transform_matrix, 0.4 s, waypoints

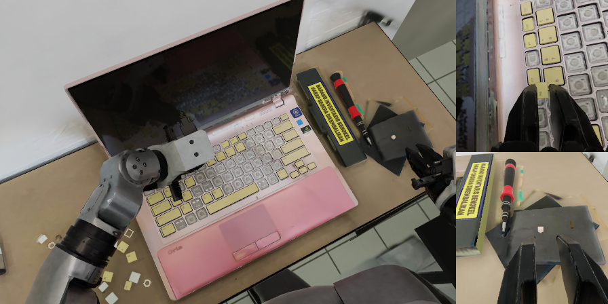R 128 -406 53, 89 -22 -40, -24 -97 -1, 16. L 310 -88 37, 7 -67 -74, -95 18 -26, 9. Camera 70 -1 671, 33 -20 -92, -51 -86 0
right matrix: 0.385 -0.242 0.891 0.128 -0.102 -0.970 -0.220 -0.406 0.917 -0.006 -0.398 0.053; gripper: 0.016
left matrix: -0.307 -0.949 0.069 0.310 -0.718 0.184 -0.671 -0.088 0.624 -0.255 -0.738 0.037; gripper: 0.009

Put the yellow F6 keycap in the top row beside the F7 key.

right matrix: 0.386 -0.242 0.890 0.128 -0.102 -0.970 -0.220 -0.406 0.917 -0.006 -0.399 0.053
left matrix: -0.298 -0.950 0.092 0.316 -0.721 0.161 -0.674 -0.086 0.626 -0.267 -0.733 0.041; gripper: 0.003
